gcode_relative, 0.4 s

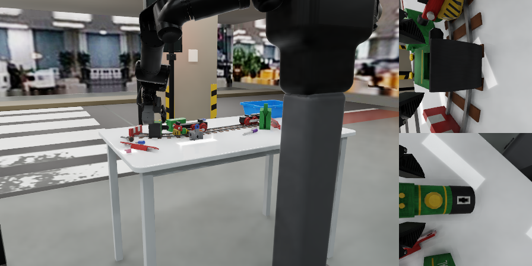R 374 -324 97, -15 17 -97, 76 65 0, 62. L 586 361 72, 62 -33 -71, 48 88 0, 66. Camera -729 828 344, 86 -46 -23, -47 -88 0

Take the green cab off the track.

T1 G91 G1 X0.0 Y0.0 Z0.0 A0.0 B0.0 C0.0 S62.6
T2 G91 G1 X4.2 Y-2.6 Z-5.8 A0.0 B0.0 C0.0 S66.0
